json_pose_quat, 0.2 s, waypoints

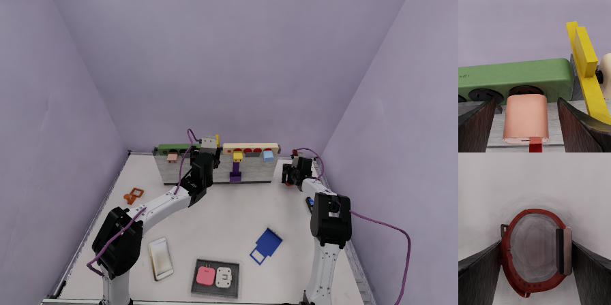R 586 -366 39, 76 -2 -65, -4 -100 -1, 66. L 533 72 267, 99 9 -8, 7 -99 -14, 64. Camera -46 -24 880, 69 -1 -72, 1 -100 3
{"right": {"position": [0.586, -0.366, 0.039], "rotation": [0.002, 0.907, -0.019, 0.420], "gripper": 0.066}, "left": {"position": [0.533, 0.072, 0.267], "rotation": [0.078, -0.736, 0.021, -0.672], "gripper": 0.064}}

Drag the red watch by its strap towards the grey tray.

{"right": {"position": [0.536, -0.321, 0.054], "rotation": [-0.031, 0.897, 0.065, 0.436], "gripper": 0.062}, "left": {"position": [0.522, 0.080, 0.245], "rotation": [0.082, -0.758, 0.024, -0.646]}}
